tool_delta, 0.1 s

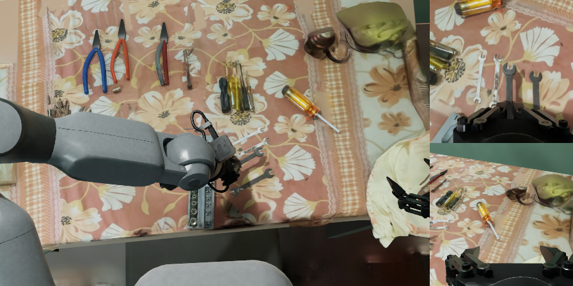R 394 984 200, -35 61 71, 90 1 43, 89. L 55 1114 242, 38 90 22, 49 0 -87, 10. Camera 1167, 0 97 25, 100 0 0

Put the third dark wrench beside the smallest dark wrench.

L504508531499500502490
